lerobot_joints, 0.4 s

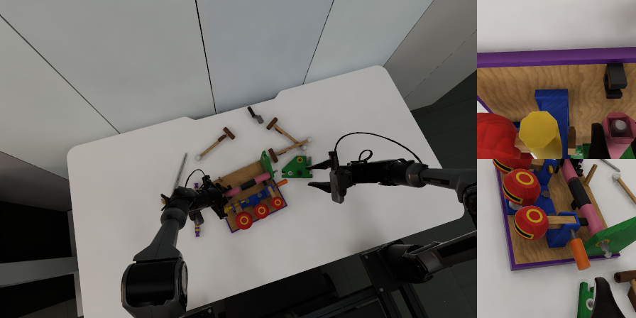R joints -5 108 -33 -79 -44 -4, 304 -158 147, 39 72 -57, 90 -16 41, 44. L joints -20 125 -63 -55 38 -66, 350 108 55, 5 -53 -84, 99 12 -1, 21. Camera 197 119 916, 29 -10 -95, -33 -94 0
{"right_j1.pos": -5.3, "right_j2.pos": 107.7, "right_j3.pos": -33.0, "right_j4.pos": -79.3, "right_j5.pos": -44.2, "right_j6.pos": -3.7, "right_grip.pos": 44, "left_j1.pos": -20.4, "left_j2.pos": 125.0, "left_j3.pos": -63.4, "left_j4.pos": -55.2, "left_j5.pos": 37.7, "left_j6.pos": -65.9, "left_grip.pos": 21}

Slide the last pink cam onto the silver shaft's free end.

{"right_j1.pos": -5.3, "right_j2.pos": 107.7, "right_j3.pos": -33.0, "right_j4.pos": -79.3, "right_j5.pos": -44.2, "right_j6.pos": -3.7, "right_grip.pos": 44, "left_j1.pos": -22.0, "left_j2.pos": 125.6, "left_j3.pos": -64.3, "left_j4.pos": -56.0, "left_j5.pos": 36.8, "left_j6.pos": -66.5, "left_grip.pos": 0}
